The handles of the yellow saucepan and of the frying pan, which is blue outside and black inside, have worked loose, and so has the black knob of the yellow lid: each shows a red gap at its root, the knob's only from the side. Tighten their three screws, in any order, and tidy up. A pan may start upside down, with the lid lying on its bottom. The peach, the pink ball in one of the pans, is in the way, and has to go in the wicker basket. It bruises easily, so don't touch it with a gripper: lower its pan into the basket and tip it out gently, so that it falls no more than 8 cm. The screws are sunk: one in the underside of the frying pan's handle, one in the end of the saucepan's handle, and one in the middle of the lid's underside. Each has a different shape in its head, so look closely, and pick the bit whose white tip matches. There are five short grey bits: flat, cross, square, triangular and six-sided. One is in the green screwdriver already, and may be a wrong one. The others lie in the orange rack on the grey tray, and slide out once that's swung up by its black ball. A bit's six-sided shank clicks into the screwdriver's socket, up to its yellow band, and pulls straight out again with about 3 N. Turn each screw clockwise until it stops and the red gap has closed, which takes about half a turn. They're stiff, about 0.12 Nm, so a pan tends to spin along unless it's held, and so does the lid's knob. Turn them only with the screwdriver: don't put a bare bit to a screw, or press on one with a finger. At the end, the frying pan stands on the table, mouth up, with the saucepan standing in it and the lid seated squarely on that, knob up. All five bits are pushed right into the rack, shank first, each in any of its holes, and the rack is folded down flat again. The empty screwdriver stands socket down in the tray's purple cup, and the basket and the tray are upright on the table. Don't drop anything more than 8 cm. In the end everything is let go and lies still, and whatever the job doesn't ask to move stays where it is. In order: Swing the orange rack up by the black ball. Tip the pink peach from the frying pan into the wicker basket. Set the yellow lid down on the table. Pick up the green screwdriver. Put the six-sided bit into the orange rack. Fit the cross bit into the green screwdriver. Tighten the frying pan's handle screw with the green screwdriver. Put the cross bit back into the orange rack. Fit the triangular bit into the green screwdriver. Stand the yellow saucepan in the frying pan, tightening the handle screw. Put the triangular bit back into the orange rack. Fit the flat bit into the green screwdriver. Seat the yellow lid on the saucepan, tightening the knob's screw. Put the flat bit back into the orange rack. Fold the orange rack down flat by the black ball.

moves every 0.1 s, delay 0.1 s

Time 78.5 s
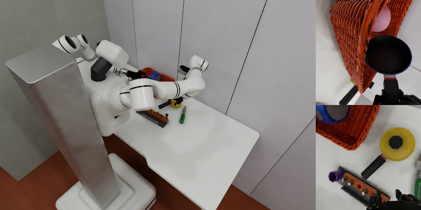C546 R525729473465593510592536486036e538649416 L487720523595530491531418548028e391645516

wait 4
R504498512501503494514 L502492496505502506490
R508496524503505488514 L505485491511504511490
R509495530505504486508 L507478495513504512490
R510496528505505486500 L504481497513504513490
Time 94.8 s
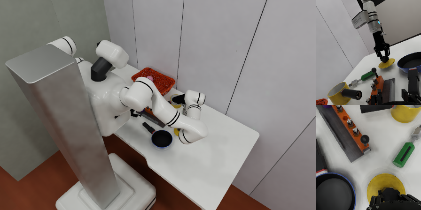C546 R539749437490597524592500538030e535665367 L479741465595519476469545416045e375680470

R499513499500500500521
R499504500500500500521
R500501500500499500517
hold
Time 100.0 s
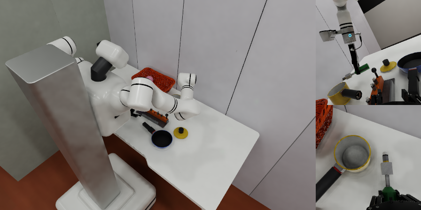C546 R547745473507597524596500472028e533666403 L479739465595519476470545416045e371678471

R499492512499506501490 L491491506499499501500
R497486525499511502490 L481481513497499502500
R494483534500510502490 L475481516497499503500
R481478523499513503490 L471478519497499504500
R469470513498517504490 L467472521495499504500
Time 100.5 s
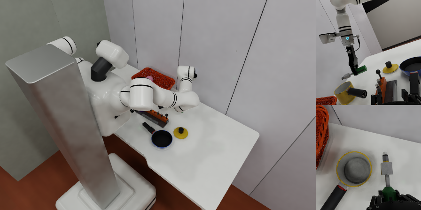C546 R544739481507597521589503454028e531663411 L471731470595520476469539413045e362672474

R462468509498516504490 L464471524496499504500
R463468507498516503490 L464471523496499505500
R462468507498516503490 L464469524495499505500
R461468506498516504490 L464470524496499504500
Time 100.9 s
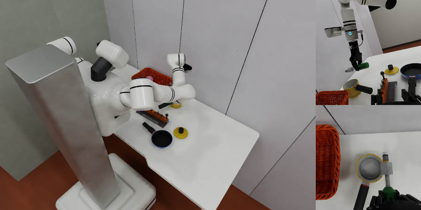C546 R529726484507599516573506432028e527659421 L457717479594524475469530410045e350658480

R460469506498516504490 L466468522495499505500
R461469506498516504490 L468465519493499506500
R460470507498516503490 L472460516492499507500
R460471506498516503490 L475457511490498508500
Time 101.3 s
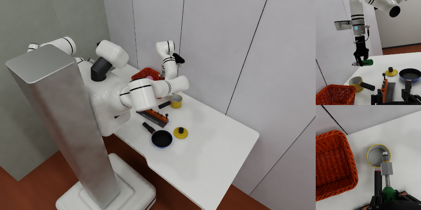C546 R513713486504599511551507414028e520654431 L445702487593528474469517407045e342639484

R459472506498516504490 L478455507489498509500e490442501
R461472506498516504490e484475521 L479455505488498510500e496440500
R464475506498514503490e487474517 L487474502494499506500
R469477506499513502490 L495495501
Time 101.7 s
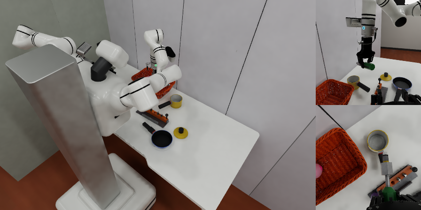C546 R497702488501600507527507404028e512646439 L438686489590534472471500404045e339620485

R476482504499511502490
R473484503499510503490
R471482504498512503490e488477510
R473484504498509502490e491476508
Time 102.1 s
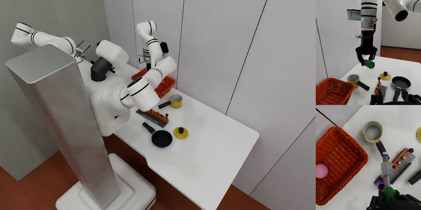C546 R486695489498600504508505400028e506639444 L437686489590534472471500404045e340618485

R475482505500510502490
R472482504499513503490
R473485503499510503490
R471494498499510502490
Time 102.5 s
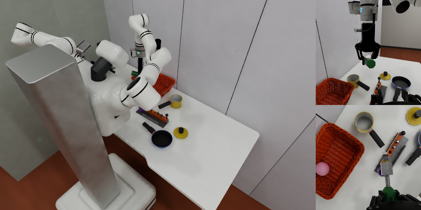C546 R476688491495600504491503401028e500631447 L437686489590534472471500404045e340618485

R467501494498511502490e490495502
R467504492498509502490e493495501
R482501497500504502490
R488505496500502501490
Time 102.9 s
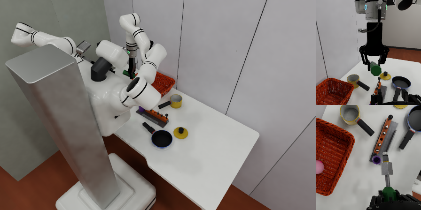C546 R464688489493600503477501403028e497630447 L437686489590534472471500404045e340618485

R487510493500503501490
R486511492499502501490e503504499
R490510494499502500490e505498500
R492505497500502501490
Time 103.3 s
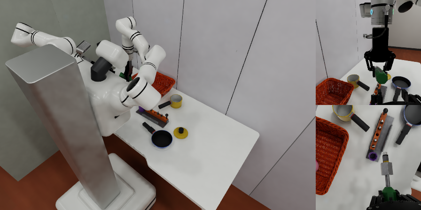C546 R459692486492600502473500404028e496631447 L437686489590534472471500404045e340618485

R494504497
R494505497500501501490
R494505497500502501490e505496500
R495505497e506493500
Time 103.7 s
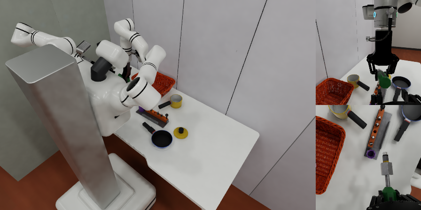C546 R457694484492600503471500404028e497631447 L437686489590534472471500404045e340618485

R496502499
R497501499500501500490
R498501499
R498501499
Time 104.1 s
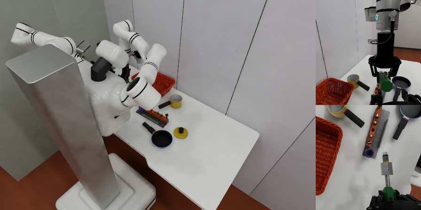C546 R456695484491600503470500405028e498630447 L437686489590534472471500404045e340618485

hold
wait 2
L510503497
L518505495
L519505495499501500500
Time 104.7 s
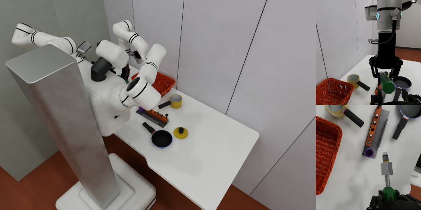C546 R455695484491600503470500405028e498630447 L441687488590534472471500404045e340620486

L515504496
L511503497
L509503497
L508503498
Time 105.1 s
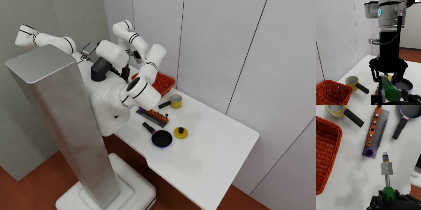C546 R455695484491600503470500405028e498630447 L446689487590534472470500405045e341623488

L507502498
L506502498
L506502498
L506502498
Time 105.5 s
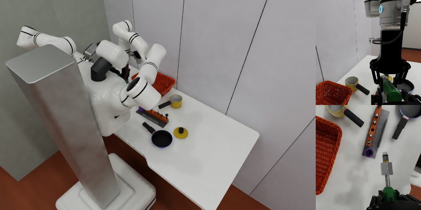C546 R455695484491600503470500405028e498630447 L449690486590534472470500405045e342624489

L504502498
L502501499499500500460
L501500499499500500460
L500500500500500500467
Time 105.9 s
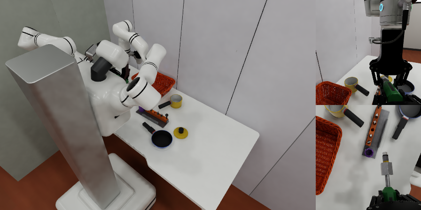C546 R455695484491600503470500405028e498630447 L450690486590534471470499405028e342625489

L500500500500500501473
L500500500500500501473
L499500500500500500473
hold
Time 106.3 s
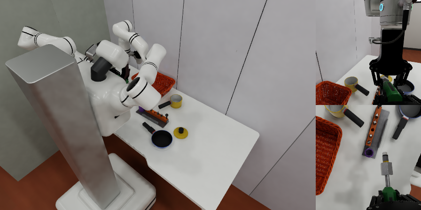C546 R455695484491600503470500405028e498631447 L450690486589535471470499405028e342625489

hold
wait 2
R501500500500500500519
R501500500500500500519
R501500500500500500516
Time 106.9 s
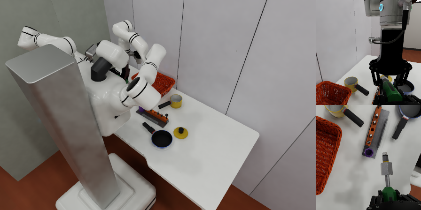C546 R455695484491600503470500405043e498631447 L450690486589534471470499405028e342625489

hold
hold
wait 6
R501485499501500502500
R503470498502501504500
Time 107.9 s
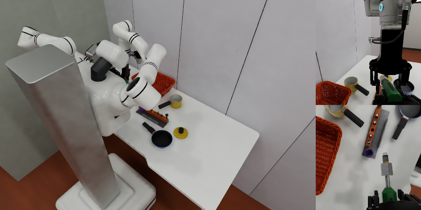C546 R456693483490599503470500405046e499630447 L450690486589534471470499405028e342625489

R504471499502502503500
R504488497504502508489 L496494503498505495490
R502500495507502514489e544522485 L491487506495510491490
R505509494507505517493e549534477 L492484506494511489490
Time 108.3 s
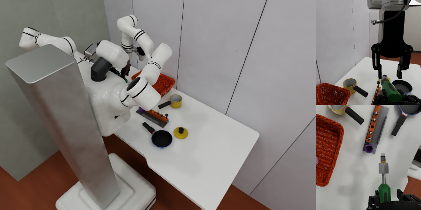C546 R457686482475596512467503406036e510635442 L447687488589526463462498408028e345629492

R505511494508505517500 L492482504494512488490
R504513494508505517500 L491483504494512489490
R505514494507505517500 L492483504494512489490
R505512494507504517500 L492483504495512488490
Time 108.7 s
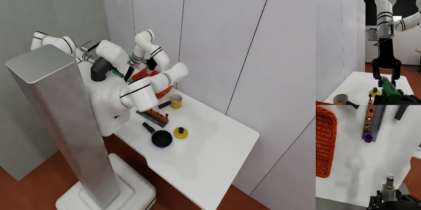C546 R458690480457587524463507408035e523649430 L443681490585511449449498414028e352637498

R505510494507505517500 L492483503494512488490
R506508493507506517500 L496490500496508493490
R507507492507505517500e497543446 L501494497499504497490
R507503492507505518500e491538447 L501497498
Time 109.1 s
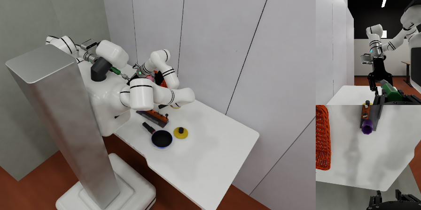C546 R460693478440571536457509410035e527666410 L440677492580500440440500420028e360644503

R505498492506505519500
R507494492506505518500
R509491492507505518500
R510487492507505518500
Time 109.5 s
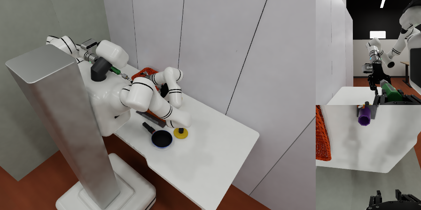C546 R463691474427550547451508413035e522677391 L440677491579500439439500421028e360644504

R510484491506505518500
R511483491507504518500
R511483492507504517500
R506490495503503511500
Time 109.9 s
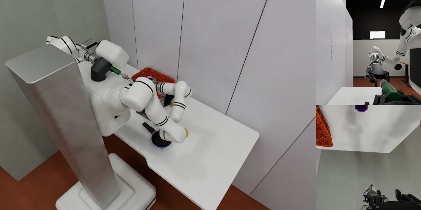C546 R468684471421526555444505417035e516682380 L441677491579500439439500421028e360644504

R504491496503502510500
R506489496505502510500
R506490496504503510500e495500488
R504492497503502508500e499499490
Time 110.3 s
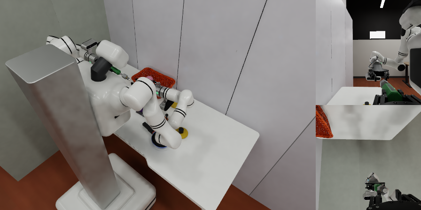C546 R470680469420512558442503419035e512683376 L441677491579500439439500421028e360644504

R502495500502501506500
R498495503502501505500
R495494504502501505500
R495494504502501505500
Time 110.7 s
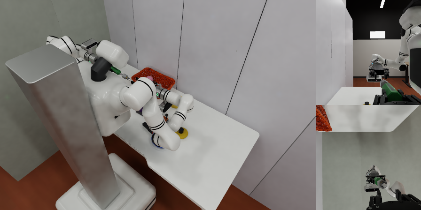C546 R470679469420505560440501420035e510683374 L441677491579500439439500421028e360644504

R495494505502501505500e498500497
R497496503501501504500e502499495
hold
hold
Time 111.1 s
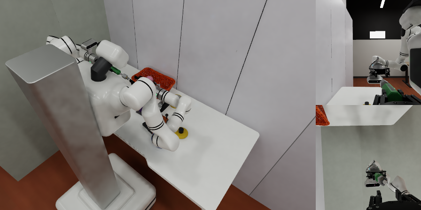C546 R468677470420501560440500420035e509684374 L441677491579500439439500421028e360644504

hold
hold
R490507508504500506500
R479514516507500511500
R482508511504499509500
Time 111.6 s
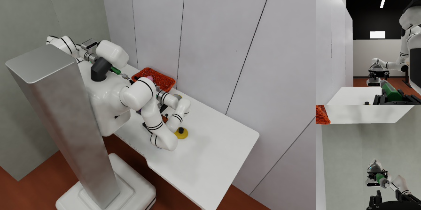C546 R464681474421491560439500420035e506685375 L441677491579500439439500421028e360644504

R486498509501500504500e501500503
R485496512e506499500
R490499507500500500465
R498499503501500500465
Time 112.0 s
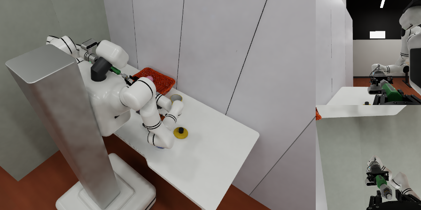C546 R460681477421489561439498421021e504686377 L441677491579500439439500421028e360644504

R500498501501500500479
R499498501500499500490
R499498501500499500490
R499498500501500500490
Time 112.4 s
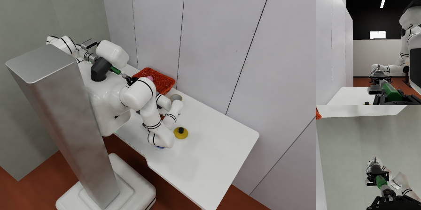C546 R460681477421489560439499420012e505685377 L441677492580500439439500420028e360644504

R508500493
R517502487
R527505482
R530506480499500499490e521491485 L499501501
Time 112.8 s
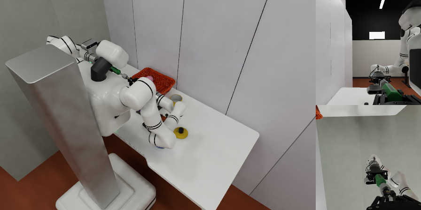C546 R465681472421488560440500420012e508684375 L441677491579500439439500421028e360644504

R530507478e522489485
R518505487
R511511497494500492490
R511517500490500486490
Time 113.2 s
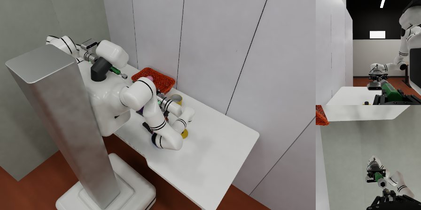C546 R473684467420494560440498420012e515681371 L440677491579500439439500421028e360644504

R513522501489500483490
R512522503488500483490
R511521503489500483490
R511521503489499483490
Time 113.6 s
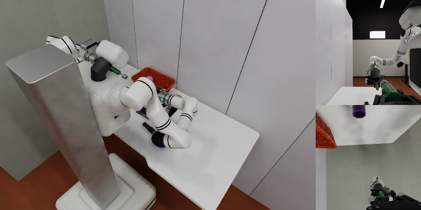C546 R478693468422522559439498421012e523676369 L440677491579500439439500421028e360644504

R511522503489499483490
R511520503490499483490
R511520503489499483490
R512520504489499483490
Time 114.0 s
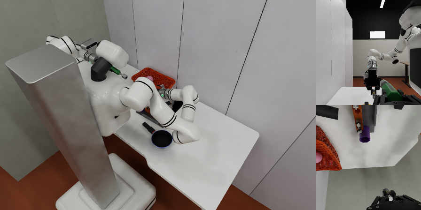C546 R481702469430549552439497421012e532669373 L440677491579500439439500421028e360644504

R513520504490499483490
R512519504490499483490
R512518504490499483490
R512518505490498483490
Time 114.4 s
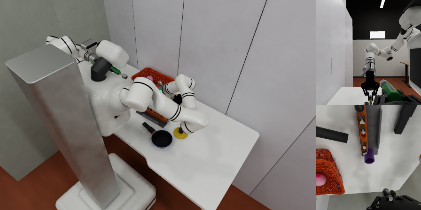C546 R486711470444571542439498421012e539662383 L440677491579500439439500421028e360644504

R512518505490498483490
R512517506490498483490
R511517506490498483490
R510516506490499484490e492491545
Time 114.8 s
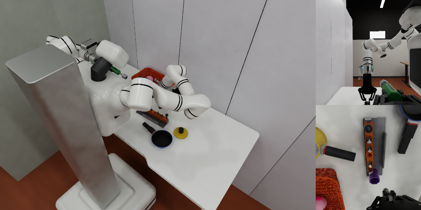C546 R491719471463589527439499421012e541656399 L440677491579500439439500421028e360644504

R509516506490499484490e487493544
R507517505489498484490
R507516506489498484490
R507515506490498485490
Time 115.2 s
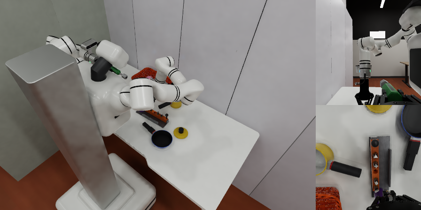C546 R496727472484598511439499421012e536653415 L440677491579500439439500421028e360644504

R503508505495498491490
R501507503497499495490
R503511501497500496490
R501510502498500497490e489507506
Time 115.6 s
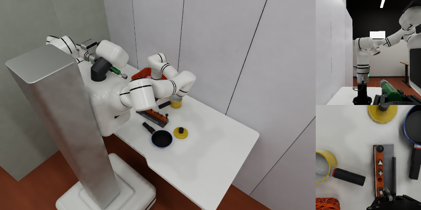C546 R497732473495600503440500420012e530651424 L440677491579500439439500421028e360644504

R501508502499500497490
R500508501498500498490
R501507500498500498490
R501506502499500497490
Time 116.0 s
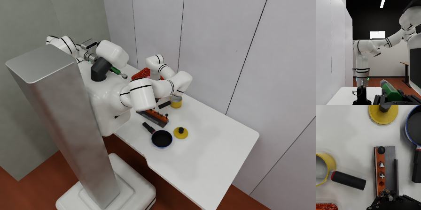C546 R498735473497600501440499420012e527653426 L440677491579500439439500421028e360644504

R501507502499500497490
R500504502
hold
hold
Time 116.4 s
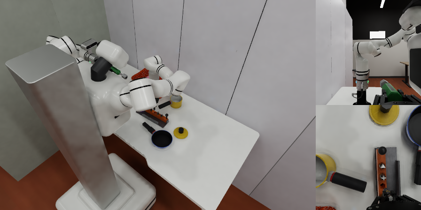C546 R498737473500600500440500420012e526653427 L440677491579500439439500421028e360644504

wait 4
R501510500
R501518499
R499520497499499500490
R499513498
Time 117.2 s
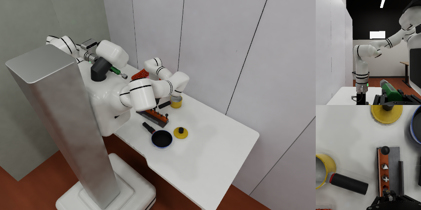C546 R498743473501600500441500419012e524655427 L440677491579500439439500421028e360644504

R499510500
R500510500
R499510499
R499506500
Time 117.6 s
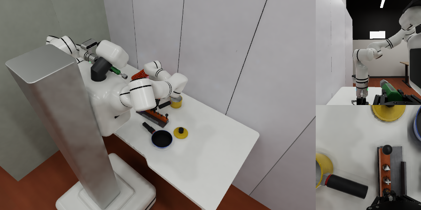C546 R498746473501600500441500419012e523657427 L440677491579500439439500421028e360644504

R499505500
R499506500
R499508500
R499508500
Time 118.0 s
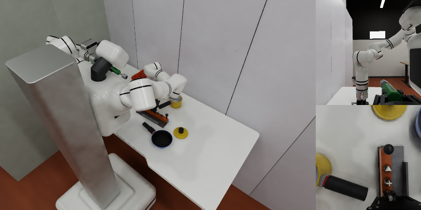C546 R498748473501600500441500419012e523657427 L440677491579500439439500421028e360644504

R499505500
R499503500
R499503500
R499503500
R499503500
R499503500
R499503500
R499503500
R499503500
R499503500
R499503500
R499503500
R499503500
R499503500
R499501500500500501517 L501499500497500494490
R499500500500500501517 L501498500494500489490
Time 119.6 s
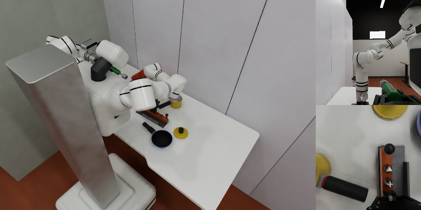C546 R498749474500600500441500419014e522658427 L440677492580497440440501420028e361646504

R500500499500501500513 L502498497495501492490
L502499497497501497490
R507498495
R513496490
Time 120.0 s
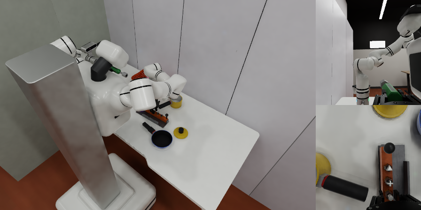C546 R498749473500600500441500419027e523658426 L441677492579489440440502420028e365652503

R516499488
R514503489
R509503493
R504501497
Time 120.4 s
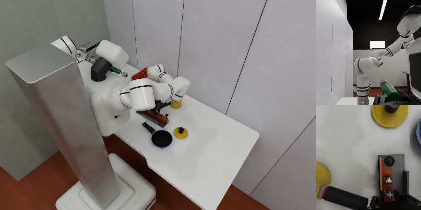C546 R503749469500600500440500420027e526658423 L441677491579489440439502420028e365652503

hold
hold
R501500499500500500473
R501500499500500500473
